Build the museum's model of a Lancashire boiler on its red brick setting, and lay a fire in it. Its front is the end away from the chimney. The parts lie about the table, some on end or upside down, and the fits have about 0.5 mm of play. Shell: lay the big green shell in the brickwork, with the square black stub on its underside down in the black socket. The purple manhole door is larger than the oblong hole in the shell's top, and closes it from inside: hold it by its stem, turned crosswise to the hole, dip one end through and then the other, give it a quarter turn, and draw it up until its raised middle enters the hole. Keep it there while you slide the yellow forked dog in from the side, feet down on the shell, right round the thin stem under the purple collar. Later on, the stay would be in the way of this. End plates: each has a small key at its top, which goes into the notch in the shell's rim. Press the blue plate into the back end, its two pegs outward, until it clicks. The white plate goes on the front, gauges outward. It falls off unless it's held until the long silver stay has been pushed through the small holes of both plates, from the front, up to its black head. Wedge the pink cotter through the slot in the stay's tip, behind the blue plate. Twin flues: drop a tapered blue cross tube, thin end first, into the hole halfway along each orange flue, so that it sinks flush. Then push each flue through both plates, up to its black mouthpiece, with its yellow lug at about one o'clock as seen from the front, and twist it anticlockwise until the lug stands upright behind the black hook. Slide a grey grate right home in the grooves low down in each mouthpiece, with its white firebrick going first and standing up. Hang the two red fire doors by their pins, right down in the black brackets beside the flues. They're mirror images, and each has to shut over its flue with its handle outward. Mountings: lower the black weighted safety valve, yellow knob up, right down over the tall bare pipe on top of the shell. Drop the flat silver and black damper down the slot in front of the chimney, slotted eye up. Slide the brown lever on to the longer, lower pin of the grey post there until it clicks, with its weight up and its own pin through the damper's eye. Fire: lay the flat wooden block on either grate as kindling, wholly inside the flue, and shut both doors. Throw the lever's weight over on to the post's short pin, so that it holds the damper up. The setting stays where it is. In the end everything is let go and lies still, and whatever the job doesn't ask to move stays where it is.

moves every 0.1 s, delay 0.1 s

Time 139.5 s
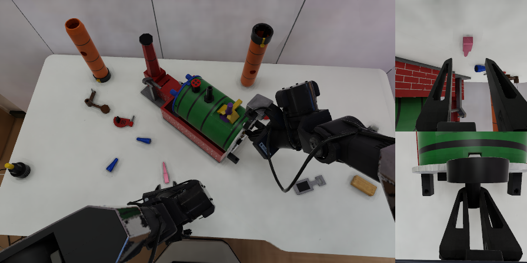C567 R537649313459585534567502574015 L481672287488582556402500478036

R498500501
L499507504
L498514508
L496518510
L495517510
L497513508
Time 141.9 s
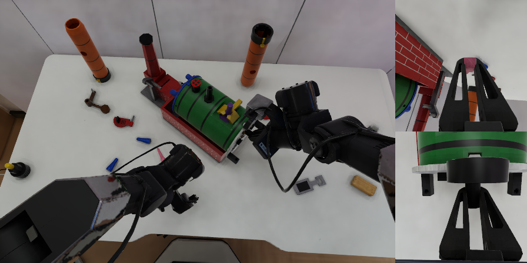C567 R537649313459585534567502574015 L480667301495585553417526450011

L500481520502486485490
L500480520502485486490
L501481519501486486490
L501481520502487485490
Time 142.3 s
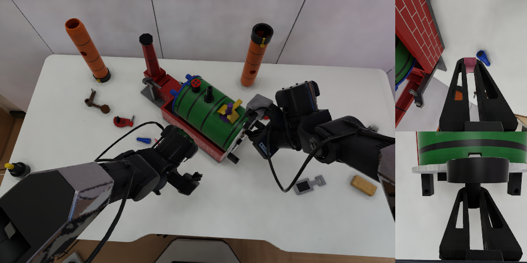C567 R537649313459585534567502574015 L481662307500585552433539436011

L500481521502486485490
L500480520501486485490
L501480520501487485490
L501480520502487485490
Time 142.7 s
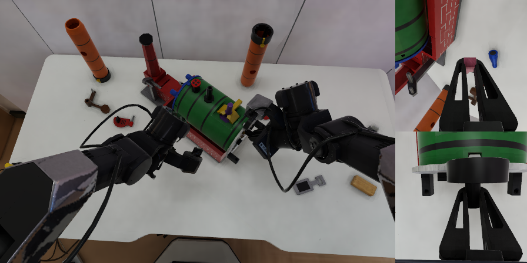C567 R537649313459585534567502574015 L482655315508584553459551424011

L501481520501487485490
L501482520501487485490
L501482521501487485490
L501483520500487485490
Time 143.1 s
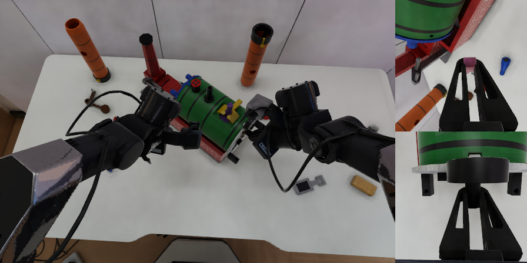C567 R537649313459585534567502574015 L483648323516582555486557419011

L501483520500487484490
L502485519500488484490
L502485519499489485490
L503486519499489485490
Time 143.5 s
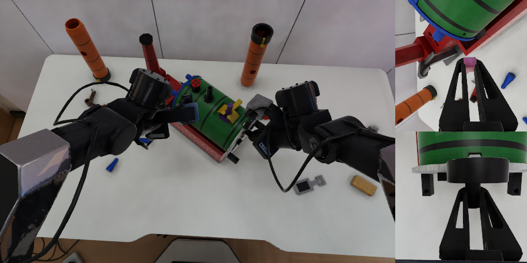C567 R537649313459585534567502574015 L484642330524578557514556418011

L503485520499488484490
L503487519498489484490
L503487519498490484490
L504488518497490484490
